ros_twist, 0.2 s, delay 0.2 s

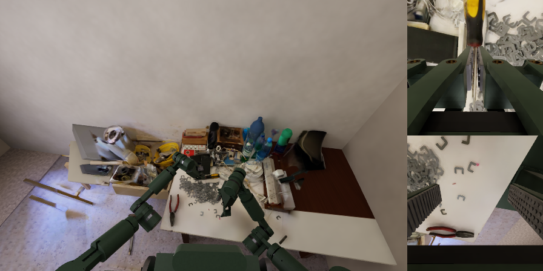R 388 -84 149, -4 17 -98, -98 -22 0, 85. L 628 16 82, 20 -41 -89, -98 -15 -15, 5. Camera -40 20 1185, 69 0 -72, 2 -100 2

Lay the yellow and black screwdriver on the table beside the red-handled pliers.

right_twist: {linear: {x: 0.000, y: 0.000, z: 0.000}, angular: {x: 0.00, y: 0.00, z: 0.00}}
right_gripper: {position: 0.085}
left_twist: {linear: {x: 0.000, y: 0.002, z: -0.001}, angular: {x: 0.01, y: 0.01, z: 0.01}}
left_gripper: {position: 0.000}
